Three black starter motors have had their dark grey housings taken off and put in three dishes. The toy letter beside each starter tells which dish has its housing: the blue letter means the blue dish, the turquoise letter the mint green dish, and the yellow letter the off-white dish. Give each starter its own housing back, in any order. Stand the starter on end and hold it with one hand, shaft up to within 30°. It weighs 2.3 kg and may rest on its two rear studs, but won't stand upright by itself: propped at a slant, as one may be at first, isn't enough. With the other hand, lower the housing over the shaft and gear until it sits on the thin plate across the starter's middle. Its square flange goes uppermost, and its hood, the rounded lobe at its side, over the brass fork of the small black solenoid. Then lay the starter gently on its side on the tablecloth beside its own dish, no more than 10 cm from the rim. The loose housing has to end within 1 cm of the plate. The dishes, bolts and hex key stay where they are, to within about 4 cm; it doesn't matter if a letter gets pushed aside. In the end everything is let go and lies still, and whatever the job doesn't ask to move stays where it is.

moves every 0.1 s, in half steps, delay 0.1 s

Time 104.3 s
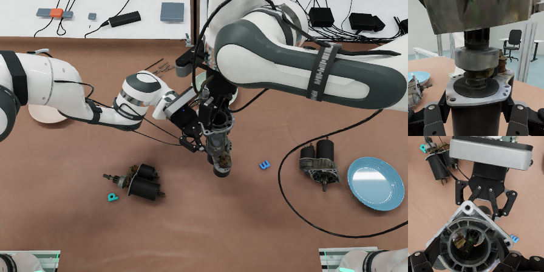C563 R509655337496598481554518582080e606576277 L515684331572501430430499428062e386617317

R500548486520500499490 L516468492
R502546488522500497490 L518464493
R504544490518500497490 L520460493
R504542492514500496490 L520458495
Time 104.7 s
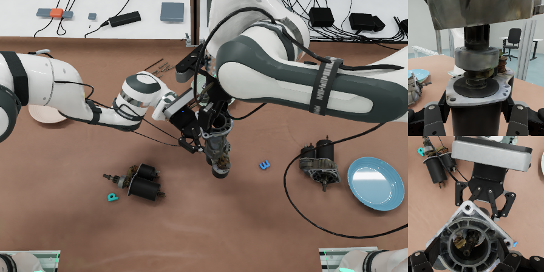C563 R508657336494599487554514583080e607575274 L514686331571502430430499429062e386617317

R504542494510502496490 L520456495
R504542496508502494490 L520456495
R504542496508502494490 L518456497
R504542496508502494490 L518456497
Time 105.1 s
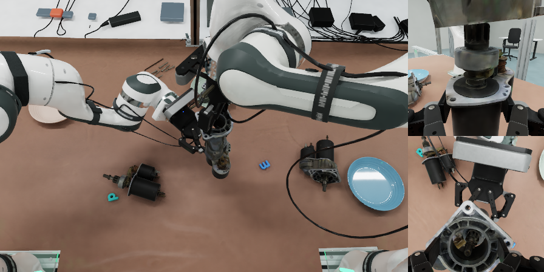C563 R508657336494599489554513583080e608574272 L514686330571502430430499429062e386617317

R504542496508502494490 L518456497
R504542496508502494490 L518456497
R504534498506502494490 L518456497
R504526498504502494490 L518456497
R504512500500502496490 L518456497
R504498502498502496490 L518456497
R504484502494502496490 L518456497
R504472506492502496490 L516460496
R502466508490502498490 L512466496
R498460510488502500490 L508476498
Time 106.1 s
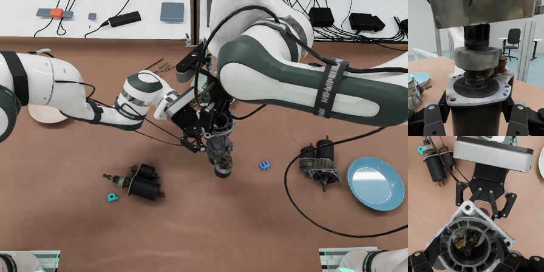C563 R510654335496599487554514583080e607574272 L516683330571501430430501429062e387617317

R496464512488502502490 L504484498
R496466512490502502490 L500492498
R496478512492500502490 L498496496
R496488510 L498498496
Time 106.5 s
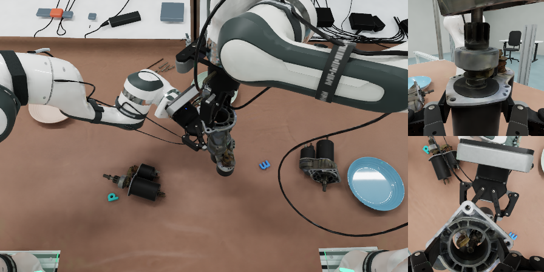C563 R510649336496598482554517582080e607575275 L517680331572499430430501428062e387617317

R498494508 L498500494
R498496508 L498500492
R498496506 L498500492
R498496506 L498500492
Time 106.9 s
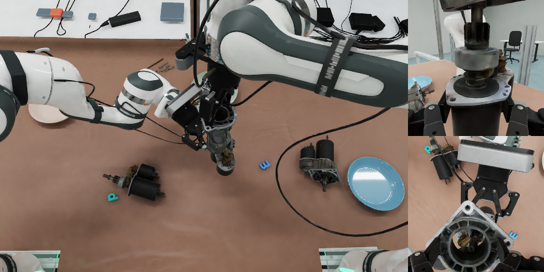C563 R509648336496598481554518582080e606576276 L517680331572499430430501428062e386617317

R498496506 L498500492
R498496506 L498500492
R500498508500496500490 L498500492
R504500510500490500490 L498500492
R508504512500482502490 L498500492
R512508516502474502490 L498500492
R513518518502476500490 L498500492
R513526522502482500490 L498500492
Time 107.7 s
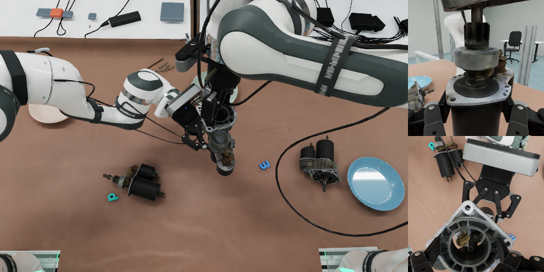C563 R509648336496598480547519586080e606576276 L517680331572499430430500428062e386617317

R513534524502490498490 L498500492
R511542524502494498490 L498500492
R511544522504496496490 L498500492
R509544520504496496490 L498500492
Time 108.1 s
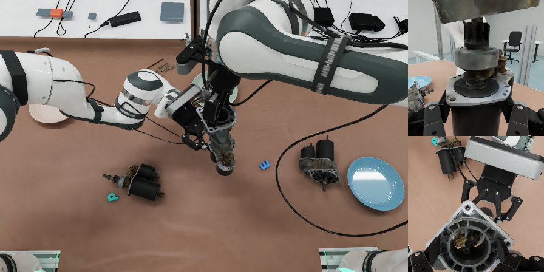C563 R510651337496598479542521588080e606576277 L517680331572499430430500428062e386617317

R508540512506498498490 L498498492
R508534506508498498490 L500496494
R510532498508498498490 L502494494
R512530492508498498490 L504490492
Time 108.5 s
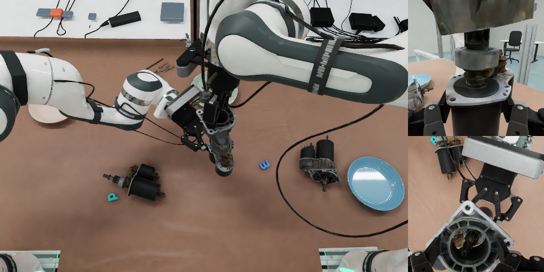C563 R510653337496597478542522588080e606577278 L516682331572499430430499428062e386617317

R512530486508496496490 L504486492
R515532480508496496490 L506484494
R515538482508498496490 L506484496
R514544486510498496490 L506482498
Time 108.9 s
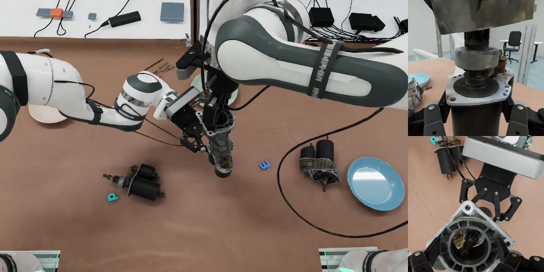C563 R510654336496598479542521588080e606576277 L516683330572500430430498428062e386617317

R514548488516498496490 L508480500
R514552490522498497490 L508478500
R514550490524498497490 L508474500
R516550490524498497490 L510470500
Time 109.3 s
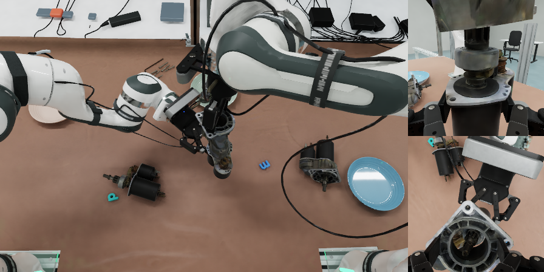C563 R509656336495598483542518589080e607575275 L515684330572500431431497428062e386617317

R516546490518498495490 L512464498502500494490
R516544492514498494490 L512462498502500494490
R516544492510498492490 L512462498502502494490
R516544494508498492490 L512462498502500494490
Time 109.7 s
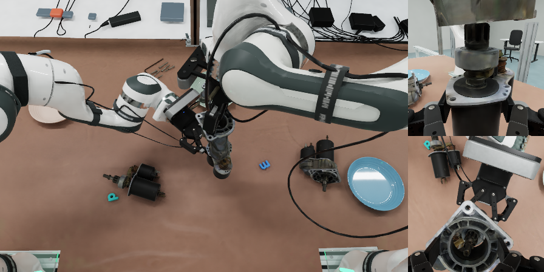C563 R509656335493599489542513590080e608573271 L515685330572501431431497428062e386617317

R514542494508498492490 L512460498502502494490
R514542494508498492490 L512460498502502494490
R514542494508498492490 L512460498502502494490
R514542494508498492490 L512460498502502494490
R514536496506498492490 L512460498502502494490
R514528496504498492490 L512460498502502494490
R514514498500498492490 L512460498502502494490
R514500500498498492490 L512460498502502494490
R514486502494498492490 L512460498502502494490
R514474504492498492490 L510464500502500494490
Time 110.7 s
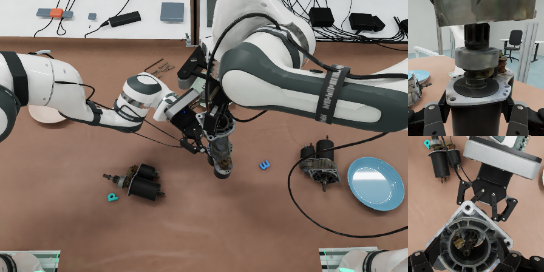C563 R510655335494599489541513590080e608573271 L516684330572501431431497428062e386617317

R510468508490498494490 L506472502
R508464510488500496490 L500482504
R504468512490500496490 L496492504
R504470512490500498490 L494500504
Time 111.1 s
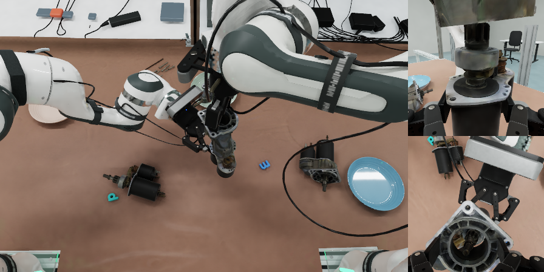C563 R511650335497599485541515590080e608574272 L517680329572500431431499428062e386616316

R504480510492500498490 L496504504
R506490506494500498490 L496504502
R506496504 L498504500
R508500502 L498504498
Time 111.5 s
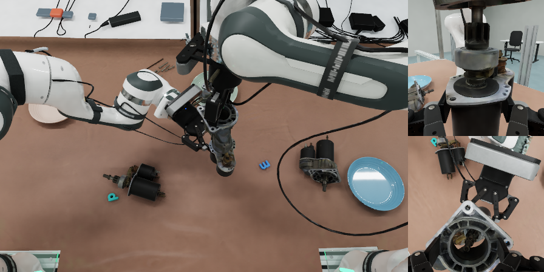C563 R510647336496598482541517590080e607575275 L517680330572500431431500428062e386615316

R508500500 L498504498
R508500500 L498504498
R508500500 L498504498
R508500500 L498504498
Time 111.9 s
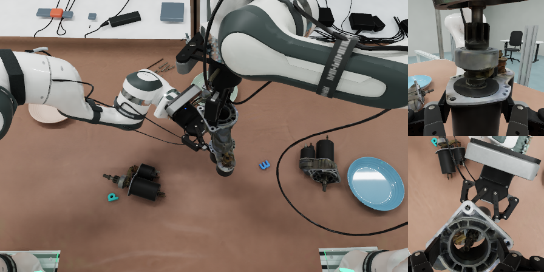C563 R510647336497598482541518589080e607575275 L517680330572500431431499428062e386615316

R508500500
R506500498
R506502496
R506502494
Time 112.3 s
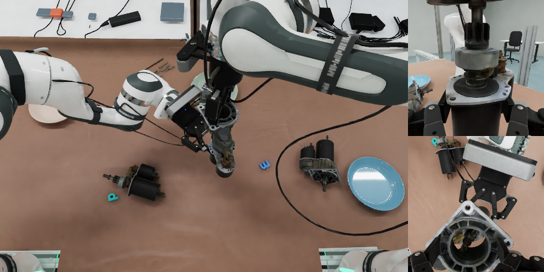C563 R511647337496598481541519589080e607576276 L516680329572499431431499428062e386615316

R506502496
R506502498
R506502498
R506502500
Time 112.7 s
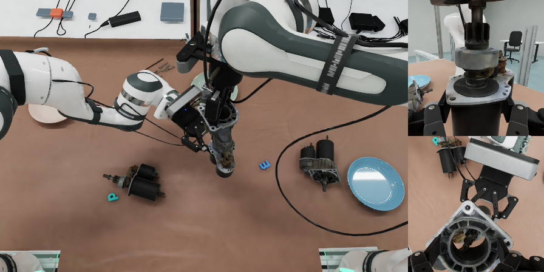C563 R511647336497598481541519589080e607576276 L516680329572499431431499428062e386615316

R506502500
R504502500
R504502500
R504502500
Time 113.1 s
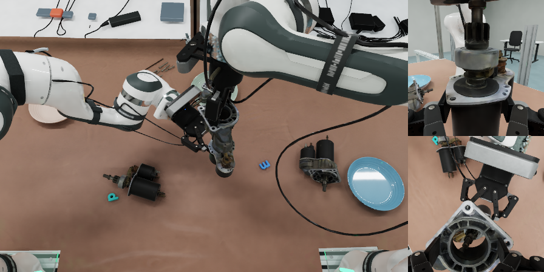C563 R511647336497598480541519589080e607576276 L516680330572500431431500428062e386615316

R504502500
R504502500
R504502500
R504502500
hold
hold
hold
hold
R502498502
R502498502
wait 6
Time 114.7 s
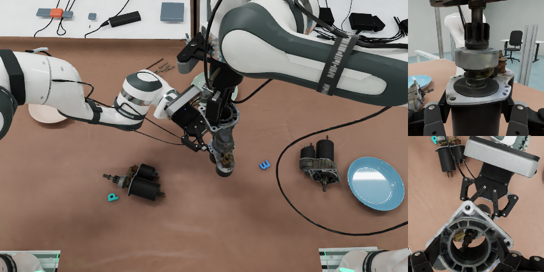C563 R511647336498598481541518589080e607575276 L516680330572500431431500428062e386615316

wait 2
R502506500500496500490
R504510498500492500490
R508516496498484500490
R510522494498478502490
R506528496498478502490
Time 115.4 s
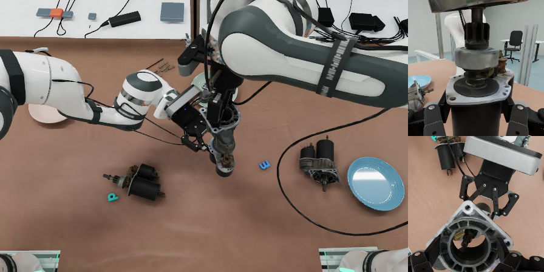C563 R512649336499598481539518590080e607575276 L516680330572500431431500428062e386615316

R504534502498484502490
R500534506500488504490
R498534508500492504490
R498532506500492504490
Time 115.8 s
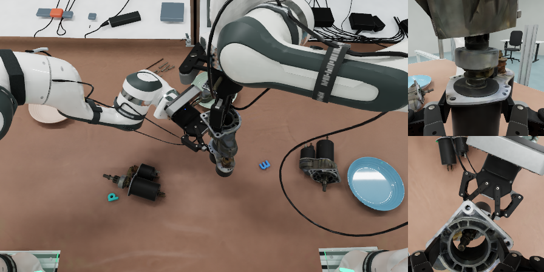C563 R513653335500598480535519592080e607575276 L516680330572500431431500428062e386615316

R498528504498492502490
R500522498498492502490
R498514492498492504490
R498510488500494504490
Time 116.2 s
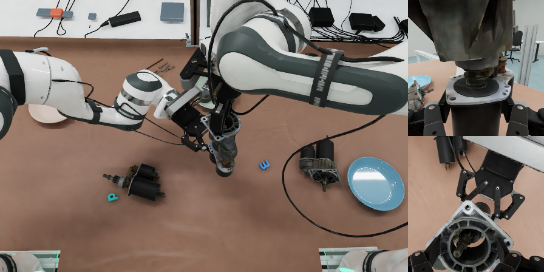C563 R513657335500598480534519592080e607575276 L516680330572500431431500428062e386615316

R499506482500494504490
R499506478500494504490
R499504476500494504490
R497510480500494506490
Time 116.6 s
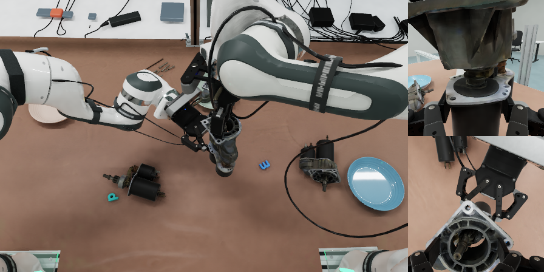C563 R514659334501598481534518592080e607575274 L516680330572500431431500428062e386615316

R494514486502494506490
R494518488508494506490
R494518490512494508490
R496514490514494506490
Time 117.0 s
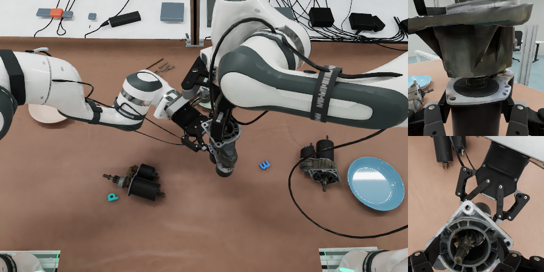C563 R514661333500599484534515593080e608574272 L516680330572500431431500428062e386615316

R500508492514494504490
R500502494510494504490
R500498496506494502490
R498496498504494502490
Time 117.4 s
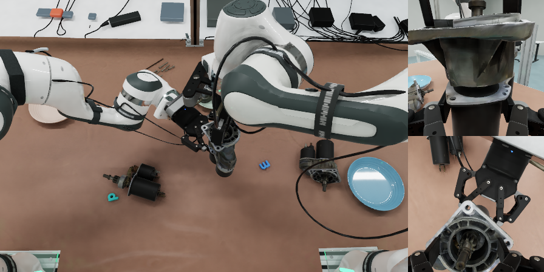C563 R514663332498599490533510594080e609572268 L516680330572500431431500428062e386615316

R496496500502494502490
R494496500500494502490
R494498500
R494498500
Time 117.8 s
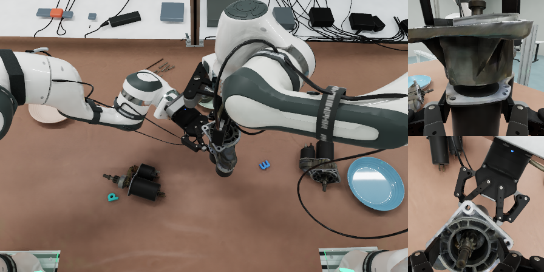C563 R514663332498600491532509594080e609572267 L516680330572500431431500428062e386615316

R494498500
R496498500
R496498500
hold
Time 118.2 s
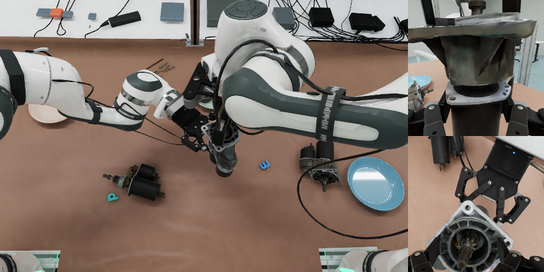C563 R514663332498600491531509595080e609572267 L516680330572500431431500428062e386615316

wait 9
R498504498502500500490
R498508496506500502490
R500514496512500502490
R502522496518502503490
R504528494520502503490
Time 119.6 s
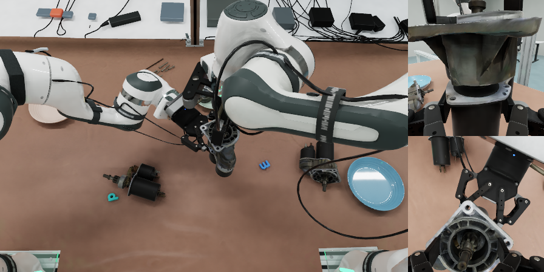C563 R513663332497600492530508595080e610572267 L516680330572500431431500428062e386615316

R504532492518502503490
R506526492516504502490 L504500496
R506522492514504502490 L504500496
R506514494510504500490 L504500496
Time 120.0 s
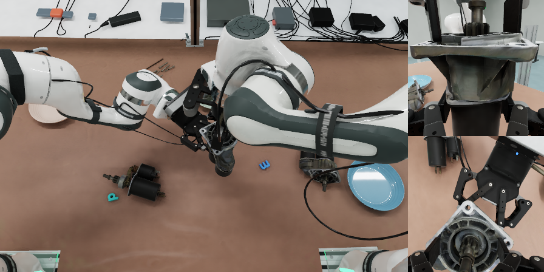C563 R513667332495600498529504596080e610571264 L516680330572499431431500428062e386615316

R506510494508504500490 L504500496
R506508494508506500514 L504498498
R504508496508506500508 L504498498
R504508496506506500508 L504498498
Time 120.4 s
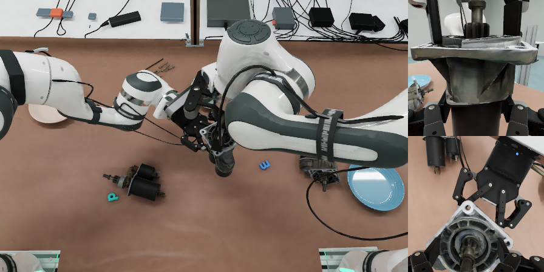C563 R513668332495600499529503596083e610571263 L516681330572499431431499428062e386616316

R508508494506506498500 L504498498
R514510494504504496500
R516508498
R512504500 L502496502
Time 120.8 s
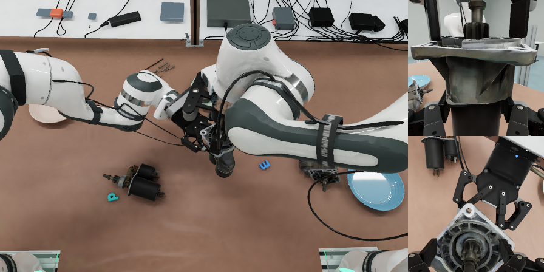C563 R513669331495600501531501595087e611571262 L516681330572499431431499428062e386616316

R506502502 L502496502
L502496502
L502496502
L502496502
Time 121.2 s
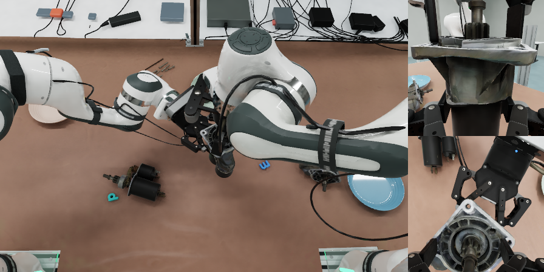C563 R514669331496600502531499595087e611571261 L516681330572499431431499428062e386616316

L502496502
L502496502
R498488502 L502496502
R498478502 L502496502
R498448502 L502496502
R500420502 L502496502
R504396500 L502496502
R506384498 L502496502
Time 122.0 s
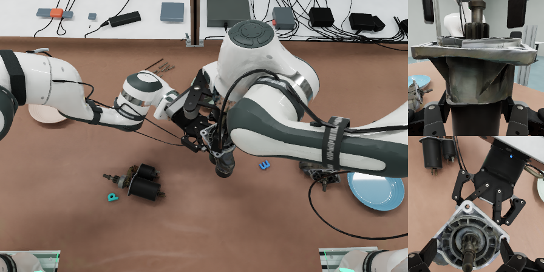C563 R513663331496600503531498595087e611570260 L516681330572499431431499428062e386616316

R520402501496506500500 L502496502
R534424503494510502500 L502496502
R562456512492520502500 L502496502
R584478517488526502500 L502496502
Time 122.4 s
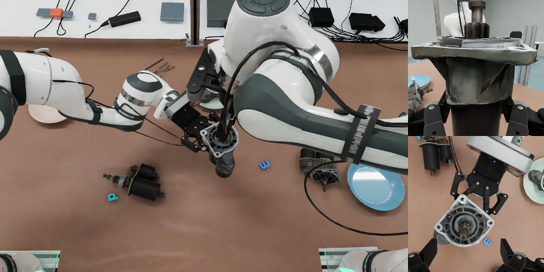C563 R517649334497600506534495594087e613569256 L516681330572499431431499428062e386616316

R611492525488536502500 L492498506502500502490
R633500528488544502500 L482500509502498506490
R639502526490546502500 L449502520502496512490
R637500522490546502500 L421504530501492520490
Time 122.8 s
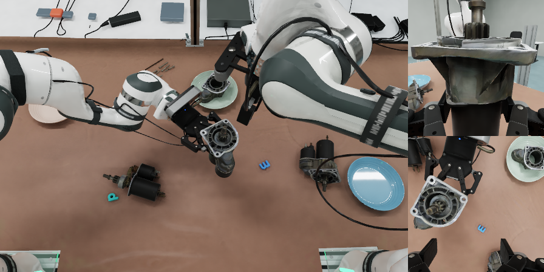C563 R534648341500600505550496586087e616569252 L516681330572499431431499428062e385615316

R620498514490540504500 L377508538503488528490
R602498507490536504500 L343510541507486538490
R576500500492528506500 L317512540509486544490
R556500496492524506500 L307512534509486548490
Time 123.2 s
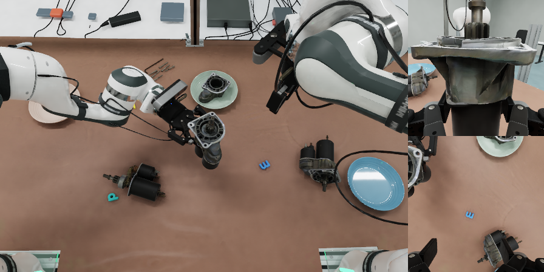C563 R554648348502600504567496574087e619568247 L504683338577505436436491423062e379610315

R536500489492518506500 L303516528508488552490
R522500487492512506500 L305518524508488552490
R508498484492508508500 L307518522508490552490
R499498482492504508500 L307518524508488552490
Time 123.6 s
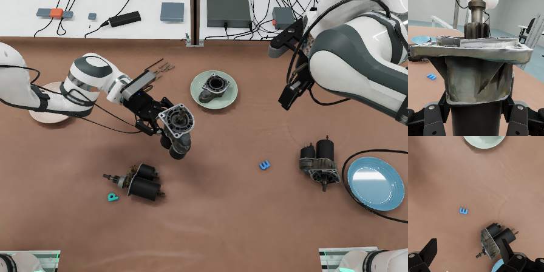C563 R561648350503600503573495568087e620568245 L479686346579521443446479418062e369598308

R495498480492502508500 L305516528508488552490
R493498480492502508500 L303512532508488552490
R491498478492502508500 L301510534508488554490
R491498480492502508500 L299508536508486554490
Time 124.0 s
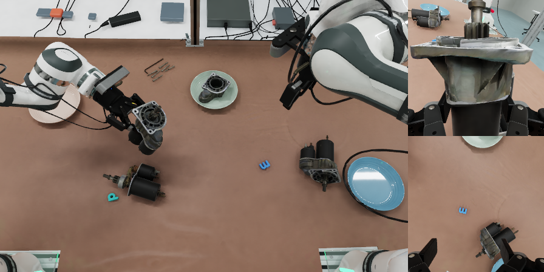C563 R562648350503600503574496567087e620568245 L455690352577538448458469415062e364589301

R494498484494500506500 L297506538510486552490
R498498490 L295504538510486552490
R500500494 L293504538510486554490
L291502540510486554490
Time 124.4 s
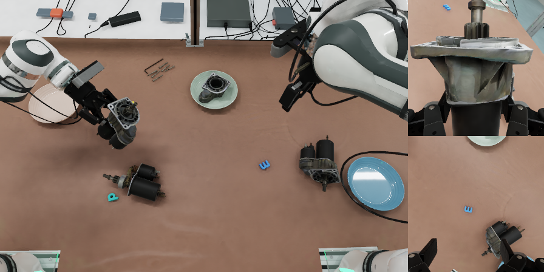C563 R561647348500600500575500566087e621568244 L431695358570554454473461412062e361585296

L289500540510488556490
L287498542510488556490
L293496542510488556490
L297494546512490554490
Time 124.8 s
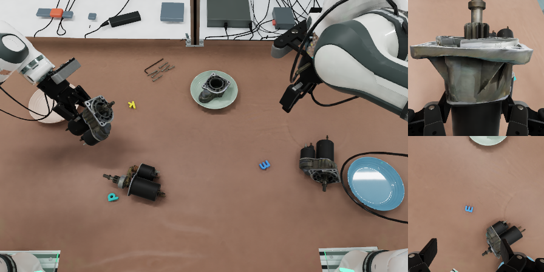C563 R561648347500600500575500567087e621568244 L406700363560569459489457411062e358583293

L323504543510494554490
L345516535510498552490
L381532526506502550490
L407548521505506548490
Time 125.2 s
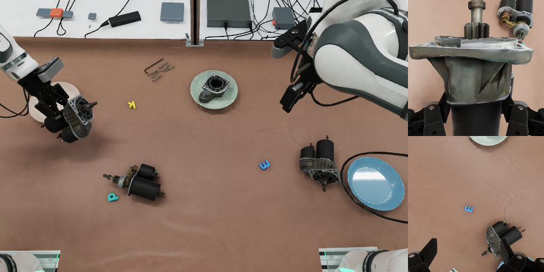C563 R561648347500600500574500567087e621568244 L387705367547580463504456410062e357584293

L425556518503510544490
L433556518505512542490
L433538522505512536490
L429516526507512532490
